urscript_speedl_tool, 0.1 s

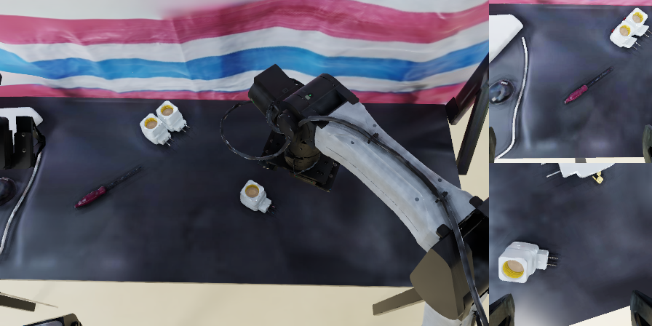R 77 725 294, 1 100 5, 92 1 -39, 77. L -360 567 282, 2 88 47, 100 -1 -1, 98. Camera 877, -2 92 40, 100 2 0

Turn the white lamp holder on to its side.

speedl(in_tool([-0.022, -0.059, 0.060, -0.05, -0.18, 0.20]), a=5) # right
rq_move(68) # right
speedl(in_tool([0.000, 0.000, 0.000, 0.00, 0.00, 0.00]), a=5) # left
rq_move(0) # left
